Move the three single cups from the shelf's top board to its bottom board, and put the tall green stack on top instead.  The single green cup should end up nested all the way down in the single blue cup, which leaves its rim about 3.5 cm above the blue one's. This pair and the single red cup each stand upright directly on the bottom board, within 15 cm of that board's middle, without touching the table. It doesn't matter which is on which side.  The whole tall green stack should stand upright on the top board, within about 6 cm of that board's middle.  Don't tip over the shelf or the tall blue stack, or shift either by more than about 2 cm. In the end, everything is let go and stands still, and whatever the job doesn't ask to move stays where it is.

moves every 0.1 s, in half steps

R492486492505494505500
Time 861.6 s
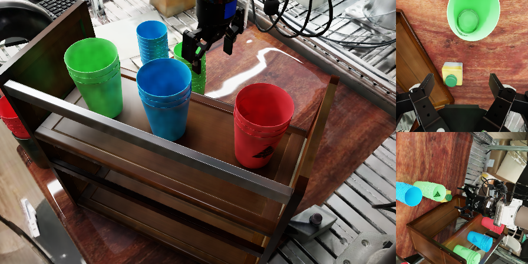C553 R512630386499600498427498431087

R483472485510486509500
R466444471518474519500
R451422456524464527500
R440400445530454535500
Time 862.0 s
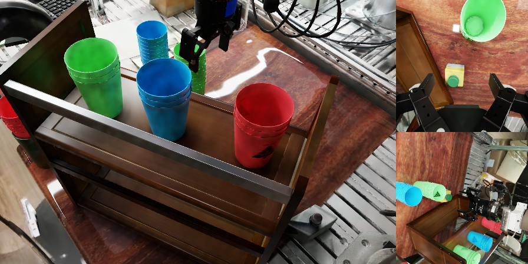C553 R509624383493600503434498425087

R430386436533448542500
R426376429533444548500
R422372426532440552500
R421368424529440555500
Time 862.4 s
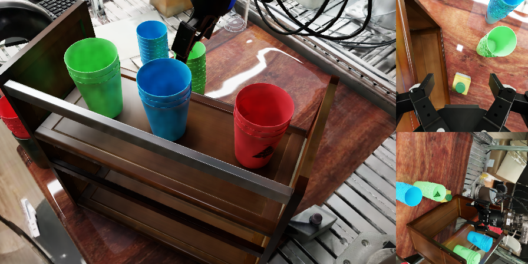C553 R500611376472595512453497412087

R421366424527440557500
R419366423524440558500
R419366423520440559500
R420370419515438560500
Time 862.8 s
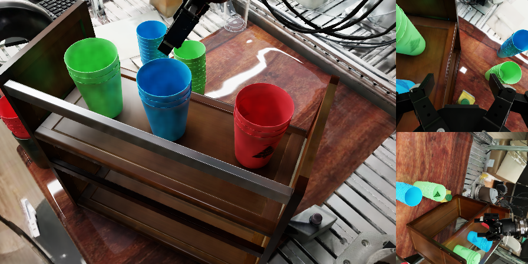C553 R491597368451586511474498404087

R421372415513438561500
R431396401507442560500
R442418390503444559500
R456444398501454550500
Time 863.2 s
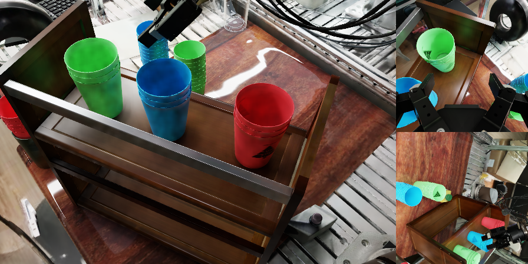C553 R482582355428569497503499400087

R468462409500460541500
R479476437501474529500
R488486460499484518500
R493492478499492510500
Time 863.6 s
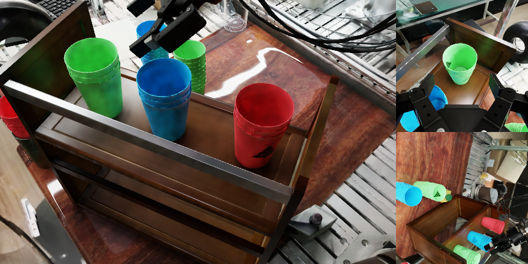C553 R479579347420559488515500401087

R497496489501496504500
R500498494
hold
hold
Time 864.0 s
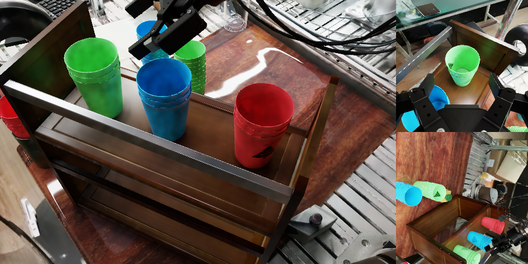C553 R478579345419558486517500401087

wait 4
R484510500
R468520498
R440540493
R418558489
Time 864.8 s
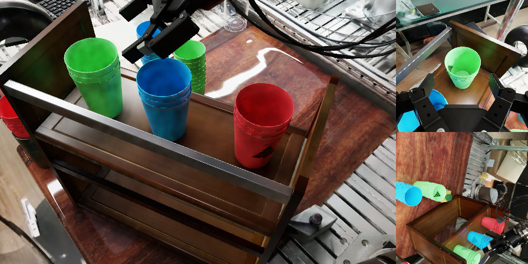C553 R476580345419557486517500401087

R410564487
R409564485
R427552487
R445540490
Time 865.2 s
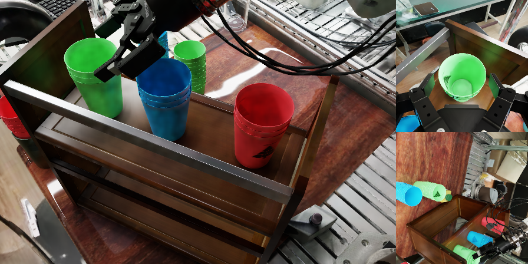C553 R465588343419558486517500401087

R465528493500500500460
R478518496500500500460
R488512499500500500460
R492506500
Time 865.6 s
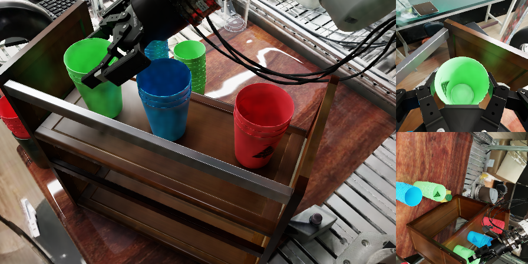C553 R461590342419557486517501401077

R496504501498500499460
R498504501498500499460
R499504502498500499460
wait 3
R500482500
R498460501
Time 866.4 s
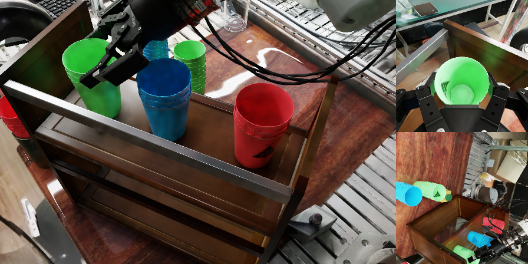C553 R461590343419557486517500401077

R505414497500494500490
R512372495500486500490
R528334487502474501490
R540308481500466500490
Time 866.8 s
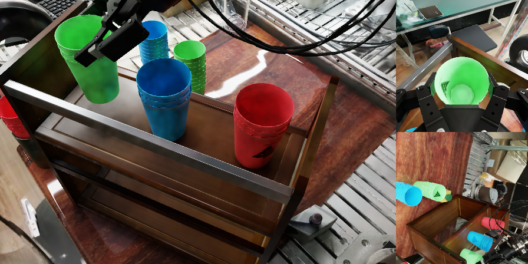C553 R462577342420558482522500402077

R566314470500460500490
R585328460499456502490
R616386445499456502490
R637438434499456502490
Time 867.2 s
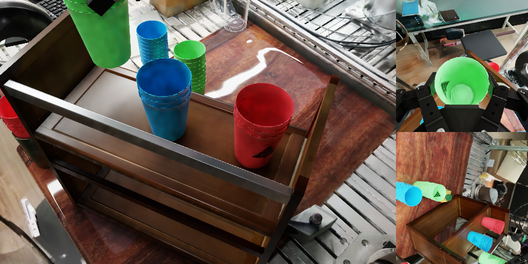C553 R472558338425558468539499408077

R632482437499462502490
R620510443499468502490
R585514458499478502490
R555512473499486502490
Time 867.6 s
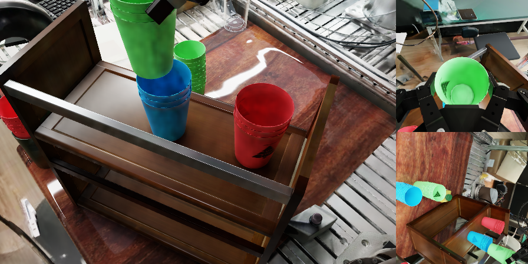C553 R486558332430557458551499414077

R531506483501492502490
R515500491
R507500496
R502500499
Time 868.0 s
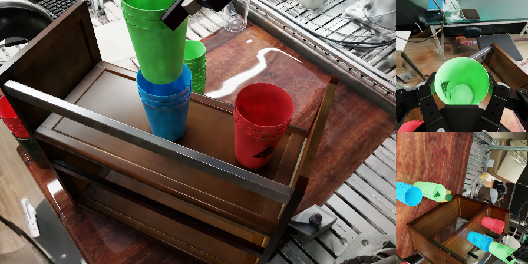C553 R488558330430557456553500415077

R502500499
hold
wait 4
R499522504
R500546506
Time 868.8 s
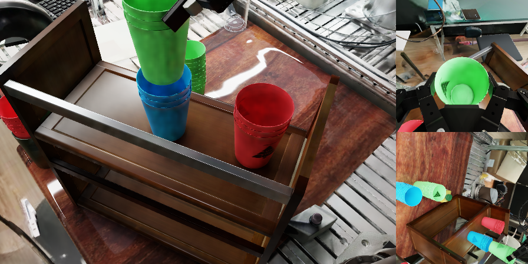C553 R489558330430557456553500415077

R500580506
R499604504
R499614502
R500616500
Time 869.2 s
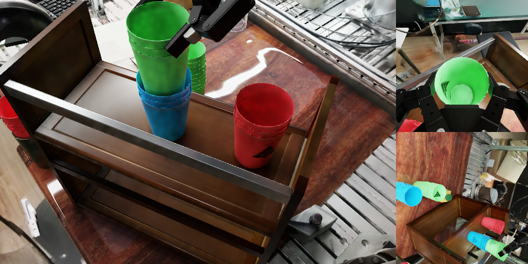C553 R489569331430557456553500415077

R501596498
R501574498
R500550500500500500514
R500530500500500500511
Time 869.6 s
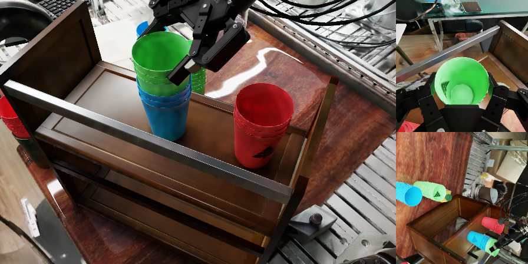C553 R489579330430557456553500415077

R500518500500500500511
R500508500500500500511
R500504500500500500509
hold
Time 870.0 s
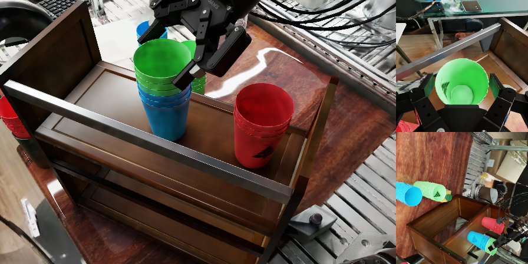C553 R489581330430557456553500415087

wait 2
R506512502497494505500
R510522503491490510500
R505544497487482519500
R498560493481478524500
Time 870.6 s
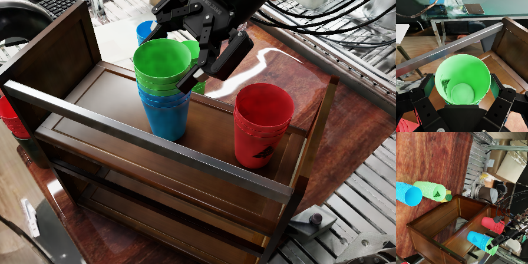C553 R489583330430553452557500418087

R494556492481478524500
R492548492484482521500
R493532494488488513460
R495520497494492509460
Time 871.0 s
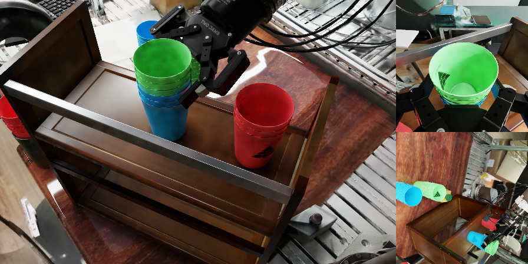C553 R489589329430545444563500422087

R496510499497496505460
R498506499
R498496499499500502460
R498490499500500500460
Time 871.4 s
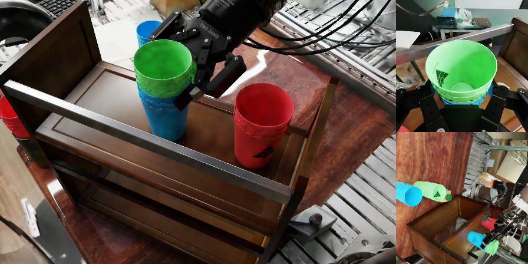C553 R489590329430542442564500423076

R500476500500500500460
R500464500
R500458500
R500458500
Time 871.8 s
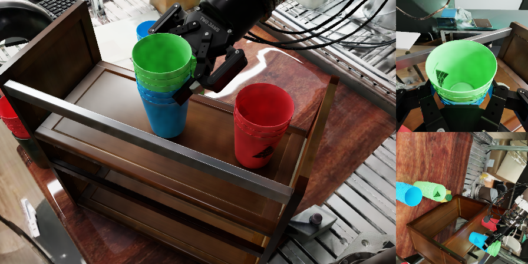C553 R489587329430542442564500423076

R500468500
R500478500
R499488502
R499494502
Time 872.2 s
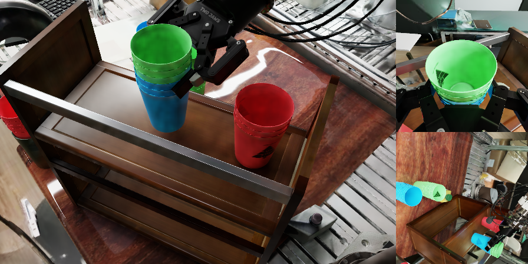C553 R489584329430542442564500423076

hold
hold
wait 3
R507500520
R514498541
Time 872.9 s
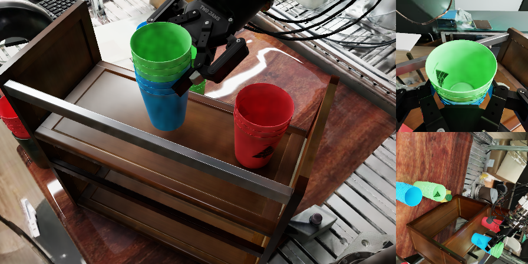C553 R489583330430542442564500423076

R530490582
R543484619
R557484653
R565486678
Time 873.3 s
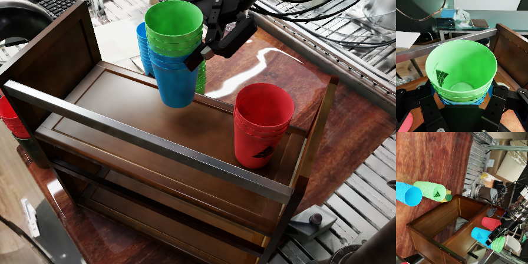C553 R493582342430542442564500423076

R562520673
R557554662
R538608624
R522652590
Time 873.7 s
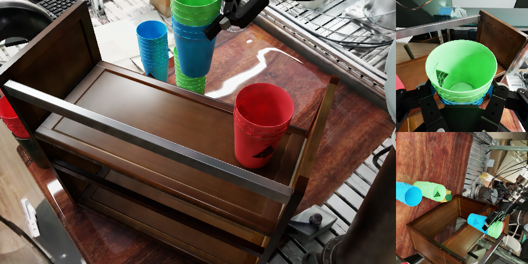C553 R499587362430542442564500423076

R507686562
R499706543
R492718531
R486724521
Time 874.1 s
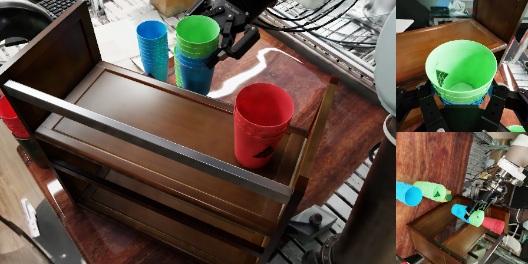C553 R500611368430543442564500423076

R470708488
R453690459
R430652411
R411618373
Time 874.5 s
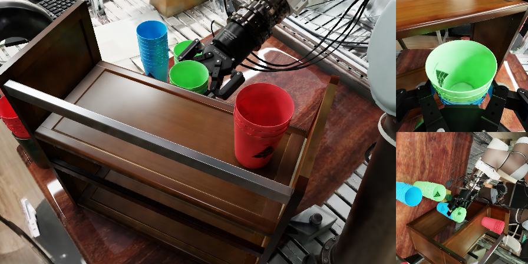C553 R495634365430542442564500423076

R403592351
R399576339
R418576369
R439580399
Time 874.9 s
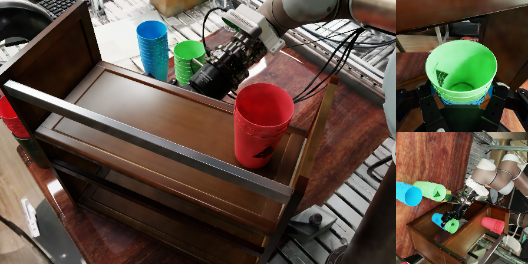C553 R483645347430543442564500423076

R463570437
R480556466
R490538483498500499514
R494524492498500499512
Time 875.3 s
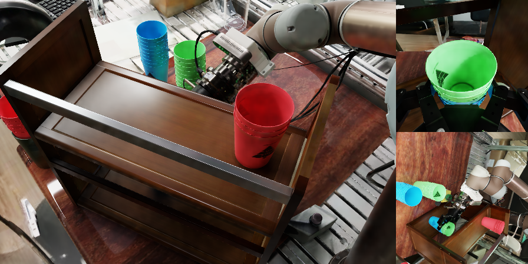C553 R480652342430543442564500423076

R497514495498500499512
R499508498500500500512
R499504498500500500508
hold
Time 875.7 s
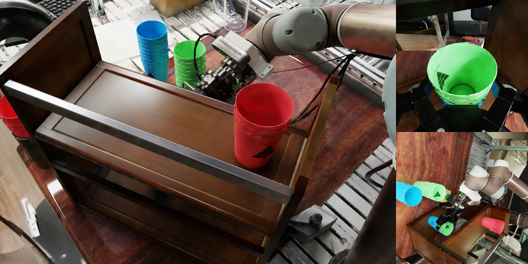C553 R480653341431543442564500423088

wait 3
R517490515
R534482529
R564456554
R590436575502496499500
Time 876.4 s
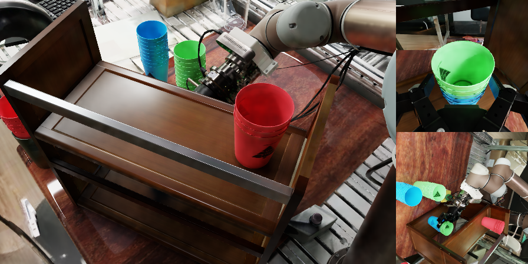C553 R482652343431542442564500423088

R613404575505484495500
R631380569508472494500
R644360556508458492500
R655350547511446490500
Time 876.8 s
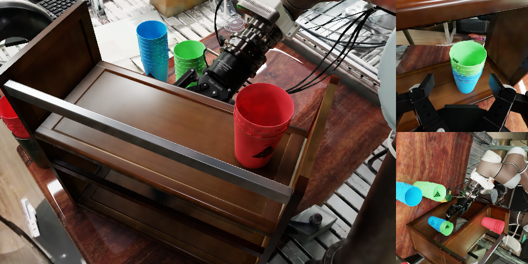C553 R495641352436545438569500428088

R650338520510440492500
R643330498510436492500
R615322456510434492500
R591320422512434495500
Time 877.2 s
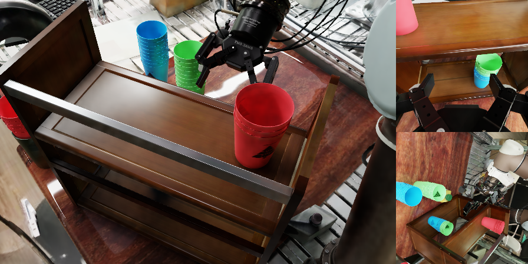C553 R514619353457551425587500450088

R570320396512432495500
R558322381511432497500
R552326381511434497500
R547332384511438499500
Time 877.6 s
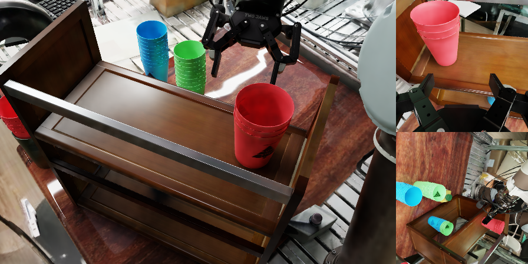C553 R521598340480555419597500476088

R536352408508446500500
R529374429506454500500
R520412456502468499500
R513444474502478501500
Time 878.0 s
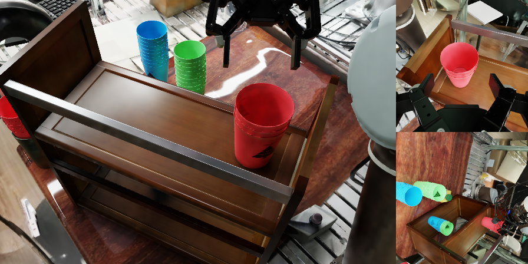C553 R524583331496557418600500495088

R508470486500488500500
R504484493500494500500
R503492497
R502496499
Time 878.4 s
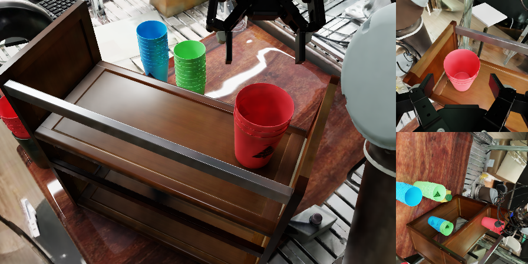C553 R525580330499557418600500499088

hold
hold
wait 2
R499516481
R497530462
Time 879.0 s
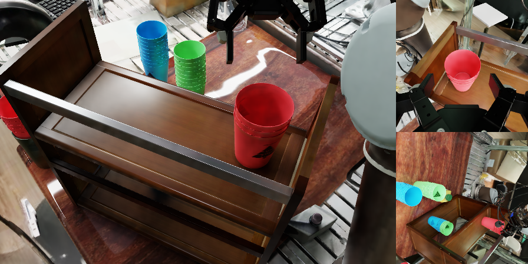C553 R525580329500557418600500500088

R498548435
R497560415
R498556419
R497548431
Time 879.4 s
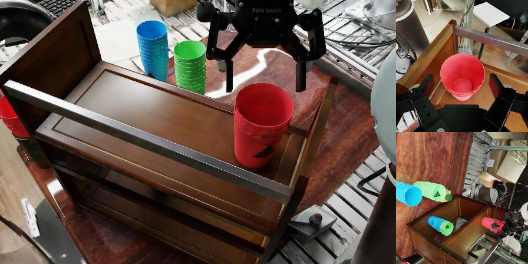C553 R525585322500557418600500500088

R498532452500500500460
R498520468500500500460
R499512481500500500460
R499506489
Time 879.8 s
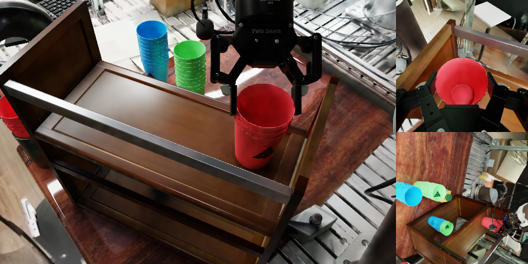C553 R525589316500557418600500500076

R500498494502500501460
R499490498502500501460
R498476499502500501460
R498462499
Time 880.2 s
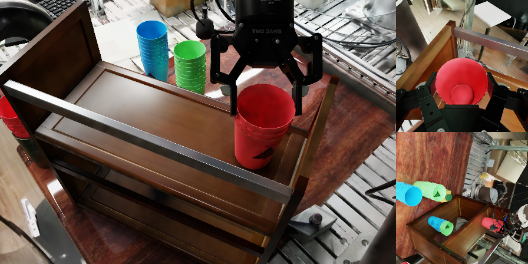C553 R525588316500557418600500500076

R500458500
R500460500
R500470500
R500480500
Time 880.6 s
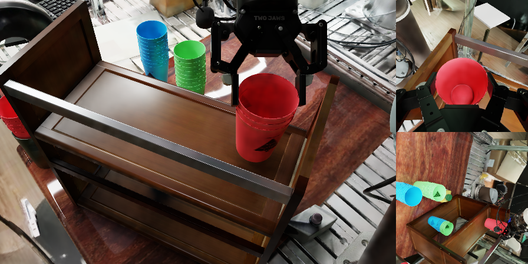C553 R525584316500557418600500500076

R500488500
R500494500
hold
hold
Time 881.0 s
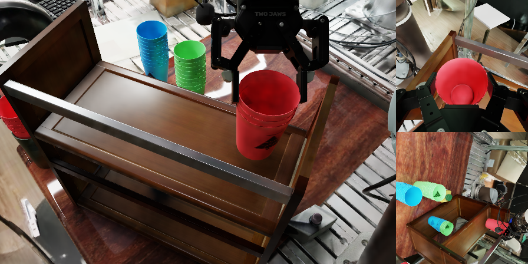C553 R525582316500557418600500500076

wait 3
R501496521500504500490
R502490542500508500490
R516482583500516500490
R532478616500524500490
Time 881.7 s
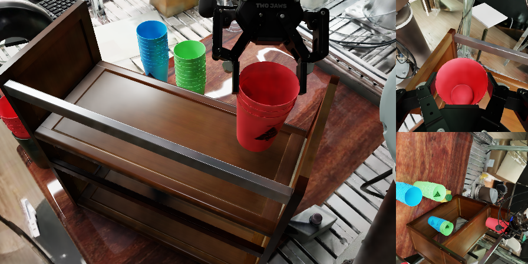C553 R525581320497557418600500497076

R564486643500530500490
R591496658500536500490
R594532648500536500490
R589566633500534500490
